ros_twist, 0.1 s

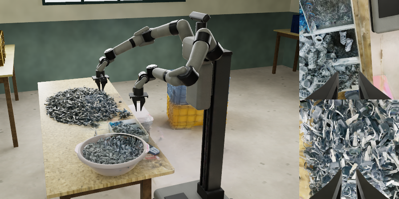R 499 -366 162, 0 1 -100, 100 1 0, 16. L 367 12 149, 1 -1 -100, -98 18 -1, 22. Camera 919 1699 856, -32 -88 -34, -94 34 0

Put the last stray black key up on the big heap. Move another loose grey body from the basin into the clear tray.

right_twist: {linear: {x: -0.017, y: 0.001, z: 0.018}, angular: {x: 0.01, y: 0.03, z: 0.02}}
right_gripper: {position: 0.017}
left_twist: {linear: {x: -0.011, y: -0.009, z: 0.015}, angular: {x: -0.01, y: 0.02, z: -0.02}}
left_gripper: {position: 0.024}
